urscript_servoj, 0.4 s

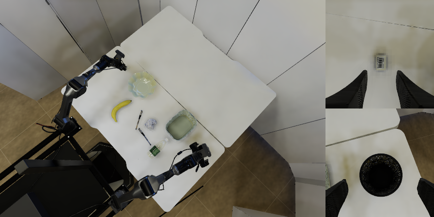R joints -14 129 -115 0 49 0, 563 -430 150, 53 -11 -84, -21 -98 0, 99. L joints 10 136 -119 0 50 -1, 569 424 79, 43 9 -90, 20 -98 0, 40. Camera 332 -308 1364, 18 20 -96, 76 -65 1
servoj([-0.2399, 2.2553, -2.0072, -0.0036, 0.8467, -0.0036]) # right
rq_move(1) # right
servoj([0.1830, 2.3731, -2.0773, 0.0013, 0.8734, -0.0102]) # left
rq_move(153) # left

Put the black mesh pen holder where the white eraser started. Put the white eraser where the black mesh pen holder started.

servoj([-0.2367, 2.1355, -1.9331, -0.0018, 0.9131, -0.0018]) # right
servoj([0.1824, 2.2474, -1.9618, 0.0022, 0.8924, -0.0159]) # left
rq_move(151) # left
